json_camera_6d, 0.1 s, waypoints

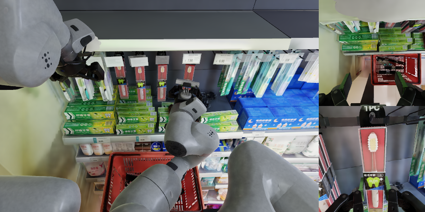R 121 -92 811, 21 -66 72, 98 16 -14, 40. L -241 -70 596, -4 34 94, 100 -3 5, 88. Camera 733, 1 -73 -68
{"right": {"position": [0.121, -0.092, 0.811], "rotation": [0.020, -0.735, -0.678, 0.977, 0.158, -0.142], "gripper": 0.040}, "left": {"position": [-0.241, -0.070, 0.596], "rotation": [-0.047, -0.940, 0.338, 0.998, -0.031, 0.051], "gripper": 0.088}}

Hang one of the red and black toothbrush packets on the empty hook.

{"right": {"position": [0.120, -0.100, 0.823], "rotation": [0.019, -0.731, -0.682, 0.980, 0.148, -0.131], "gripper": 0.000}, "left": {"position": [-0.241, -0.071, 0.596], "rotation": [-0.047, -0.940, 0.338, 0.998, -0.031, 0.051], "gripper": 0.088}}
